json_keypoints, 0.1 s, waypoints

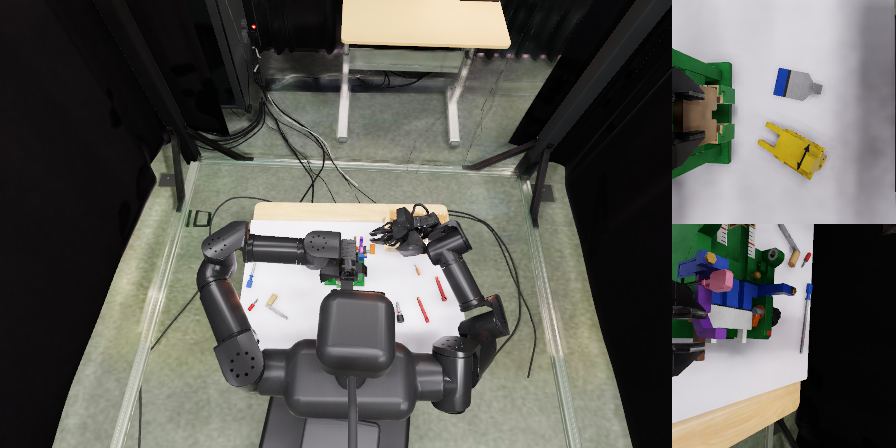R 480 -88 151, 1 87 -49, 100 1 3, 16. L 327 9 150, 3 0 -100, 0 100 0, 23. Camera -88 36 1337, 46 1 -89, 3 -100 1
{"right": {"points": [478.9, -193.0, 209.7, 461.6, -88.5, 150.3, 498.1, -88.2, 151.4]}, "left": {"points": [323.1, 9.5, 269.7, 326.7, 31.0, 149.7, 326.7, -12.4, 149.8]}}

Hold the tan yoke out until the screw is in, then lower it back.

{"right": {"points": [480.1, -192.6, 209.8, 462.4, -88.5, 150.0, 498.4, -88.1, 150.9]}, "left": {"points": [341.9, 22.8, 312.6, 346.5, 32.1, 192.7, 346.5, 12.1, 192.8]}}
